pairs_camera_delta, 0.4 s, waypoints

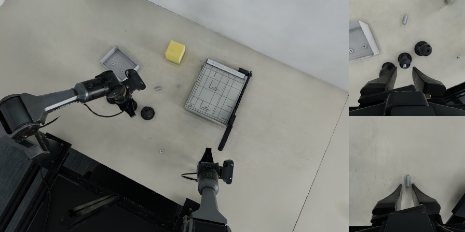R 119 209 1068, 8 18 98, -15 97 -17, 21. L -178 -57 1041, 4 17 98, 52 84 -17, 36. Camera 1101, 0 -19 -98

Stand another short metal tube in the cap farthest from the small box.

R: position x=+1 y=+3 z=+3 rotation rx=-0.5 ry=+0.4 rz=-0.7 grip=+1 | L: position x=+3 y=-8 z=-29 rotation rx=+0.9 ry=+1.3 rz=-0.2 grip=+1
